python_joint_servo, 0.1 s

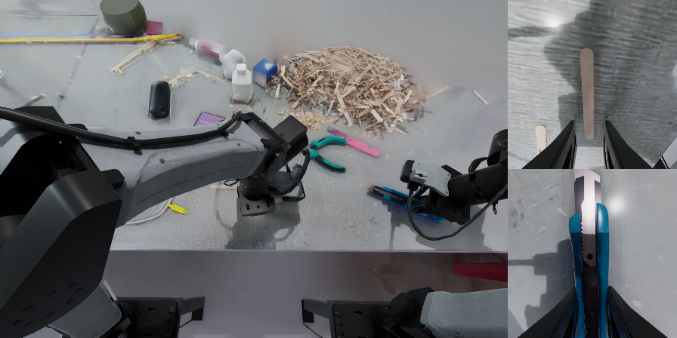R joints -34 97 55 -52 -14 -101, 235 -361 26, 8 24 -97, 91 -41 -2, 28. L joints -46 111 73 -54 0 34, 233 5 20, -2 2 -100, -98 -18 2, 27. Camera 58 3 547, 44 1 -90, 1 -100 0
right.servo_j([-0.600, 1.685, 0.953, -0.905, -0.247, -1.755])
right.gripper.move(0.028)
left.servo_j([-0.807, 1.938, 1.274, -0.935, 0.005, 0.589])
left.gripper.move(0.027)

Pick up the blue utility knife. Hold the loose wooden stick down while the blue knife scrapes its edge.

right.servo_j([-0.599, 1.674, 0.950, -0.910, -0.245, -1.758])
right.gripper.move(0.000)
left.servo_j([-0.808, 1.925, 1.270, -0.931, 0.006, 0.580])
left.gripper.move(0.028)
